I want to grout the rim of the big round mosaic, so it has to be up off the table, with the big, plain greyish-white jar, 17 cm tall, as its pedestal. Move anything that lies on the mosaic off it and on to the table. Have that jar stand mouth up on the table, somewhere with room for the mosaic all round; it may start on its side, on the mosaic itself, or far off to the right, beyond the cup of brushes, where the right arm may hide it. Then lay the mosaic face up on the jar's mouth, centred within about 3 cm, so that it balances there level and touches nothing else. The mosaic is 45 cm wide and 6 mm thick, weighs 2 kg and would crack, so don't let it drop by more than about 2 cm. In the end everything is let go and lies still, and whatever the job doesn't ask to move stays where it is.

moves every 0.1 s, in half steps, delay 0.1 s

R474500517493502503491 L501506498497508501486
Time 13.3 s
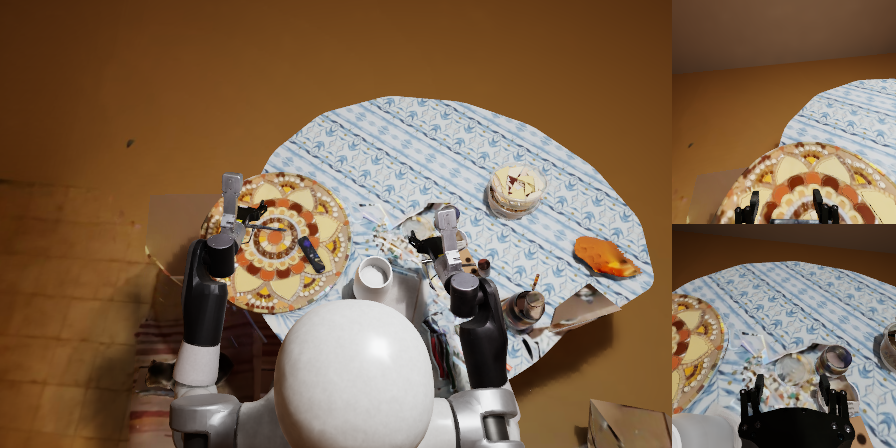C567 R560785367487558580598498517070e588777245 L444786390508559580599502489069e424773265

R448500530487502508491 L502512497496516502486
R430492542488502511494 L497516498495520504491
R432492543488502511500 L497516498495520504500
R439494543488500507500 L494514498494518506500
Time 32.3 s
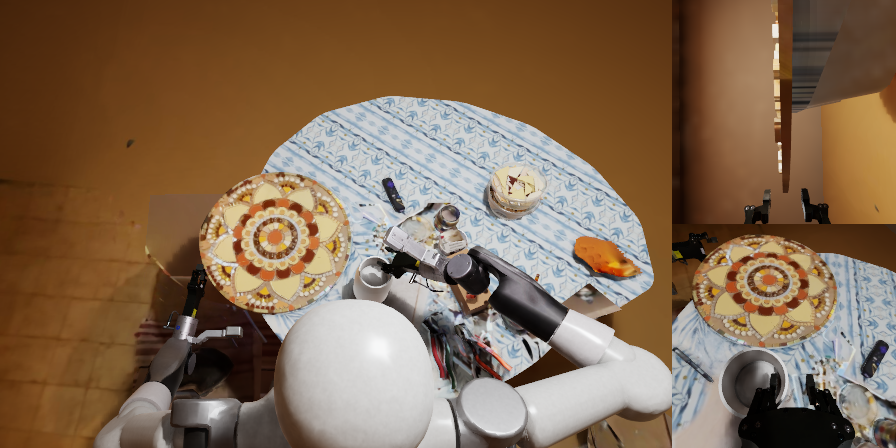C567 R531787350442570540548490587036e629721273 L406829357516501599500600499039e401762250

R494516501 L512500511
R494516501 L510500509
R494516501 L510500509
R496516502 L510498509
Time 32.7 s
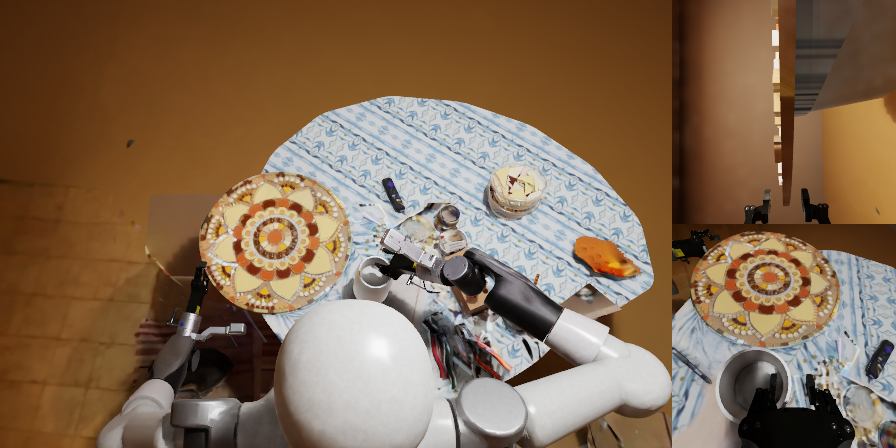C567 R530790350442570540548490587036e628723274 L408829359516501599500600499039e401762251

R497512501 L509500508
R499506502 L505500503
hold
hold
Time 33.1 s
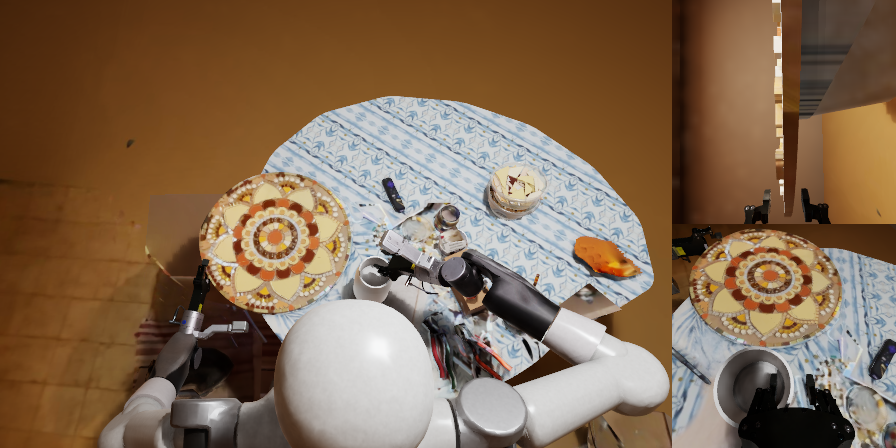C567 R530792350442570540548490587036e628723275 L409829360516500599501600499039e402763252

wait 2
R500500500502500501464 L500500500502500501461
R500500500502500501464 L500500500502500501461
R501502498500500500476 L499500502500500500474
R500500500498500499492 L499500502500500500494
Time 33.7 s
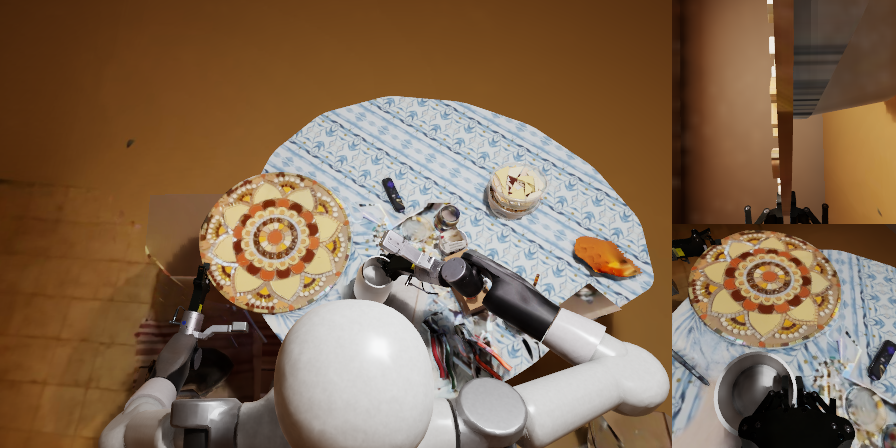C567 R530792350441570541548490587008e628723275 L409829360516500599500600500007e402763252

R500500500498500499492
R500500500500500500492
hold
R502472511497504501492 L501500481500494500496
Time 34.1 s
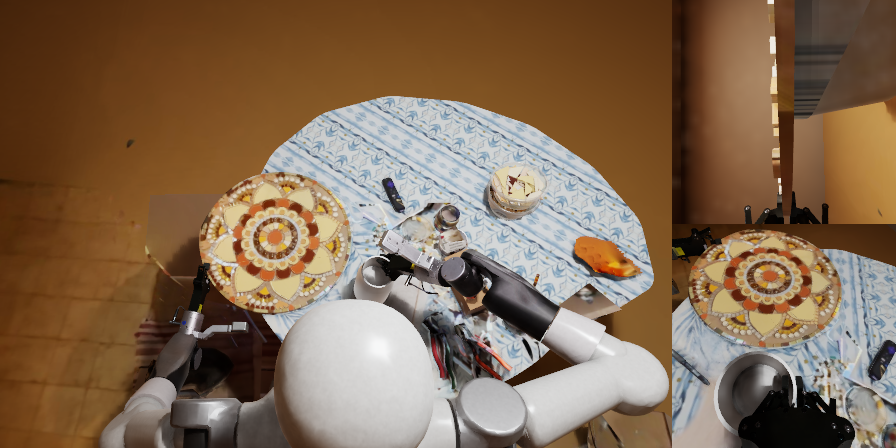C567 R530792350441570541548490587008e628723275 L409829360516500599500600500006e402763251

R502444523497508501492 L501500460500488500496
R497432529501506503492 L500500454500488500496
R495448550498510503492 L499500456500490500496
R497466565493516503492 L500500454500488500496
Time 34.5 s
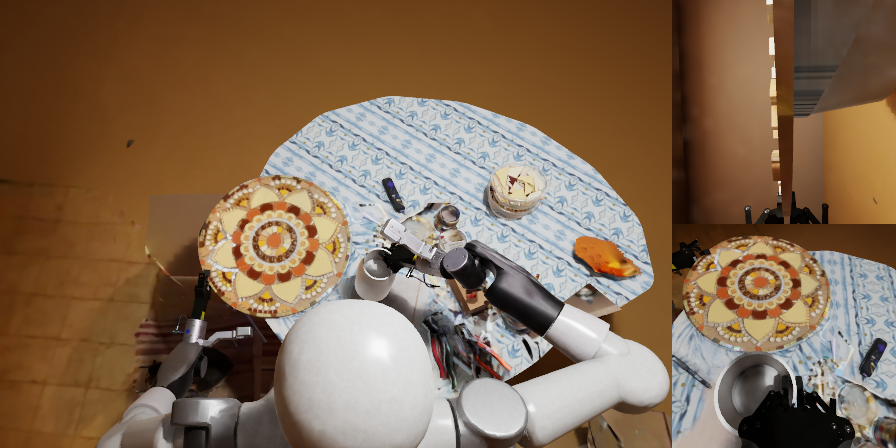C567 R530785354444572540552493585008e627722277 L410829354509500600500600500006e401762246

R495464579495520504492 L499500451500488500496
R493466578494520506492 L499500451500488500496
R495470579491520506492 L499500451500488500496
R496472577491520506492 L499500451500488500496
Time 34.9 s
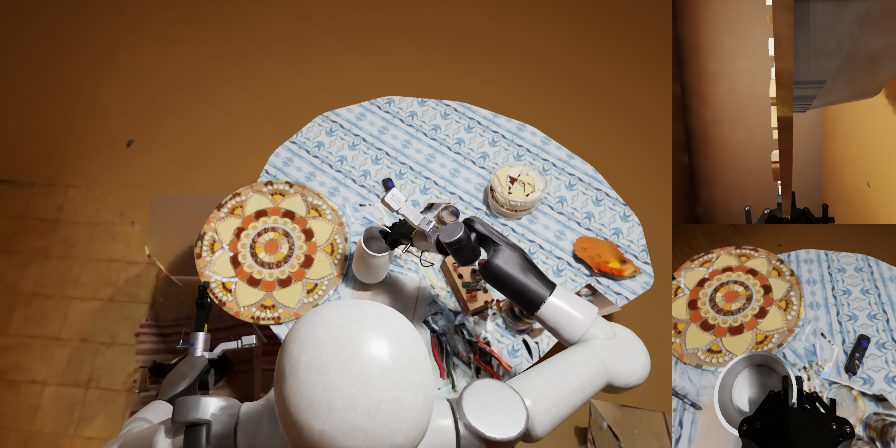C567 R531781367448574543564500577008e623725285 L410829345501500600500600500006e401761240

R495476550498512503492 L499500470500494500496
R495476550498512503492e475512529 L499500473500494500496
R496476563492516504492 L500500464500492500496
R495472579491520506492 L500500454500490500496
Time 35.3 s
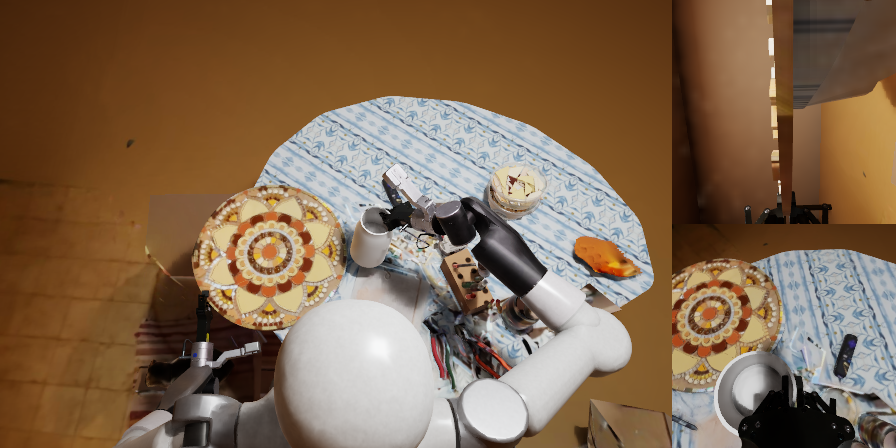C567 R531779379452576544572505569008e617727292 L410829338495500600500600500006e401761236

R494476549495512504492 L500500471500492500496
R490476551498512503492 L499500473500492500496e511502473
R489480563495518504492 L499500466500492500496
R486474578494522506492 L497500457500490500496
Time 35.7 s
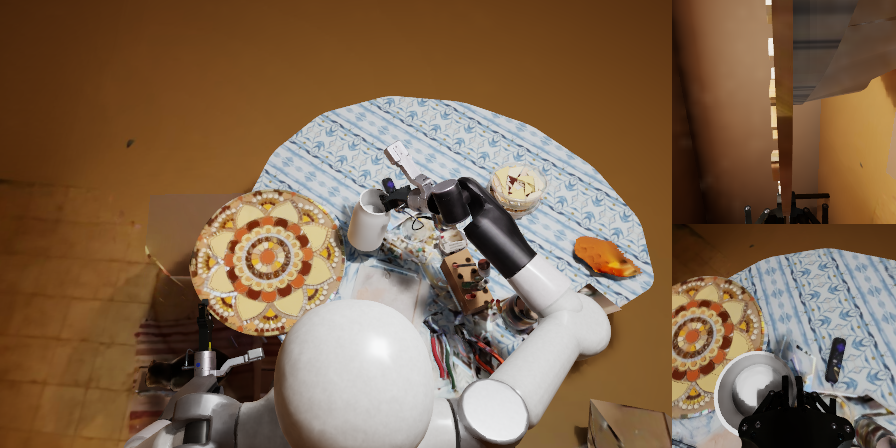C567 R532777390457578545580510559008e610728299 L410829332490500599500600500006e402761231

R488476547497512505492e470478533 L498500474500494500496
R480482547501510503492e469476532 L498502477501494496496
R479486563501514498492 L500504471502492494496
R470484574501518498492 L500508464502492494496e526508469
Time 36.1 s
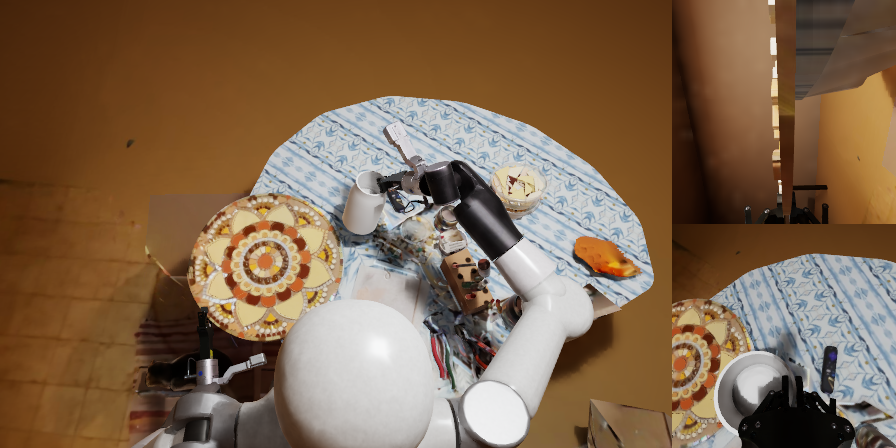C567 R530776401462579547586512550008e602726306 L410829327485500599501600501006e403761227

R472484541502510501492 L500508476e522508474
R464490539504508501492 L499516487501498491495
R458498551507510497492e444488530 L497524493503498488495
R442500557509510497492e427486533 L498528496505498486495
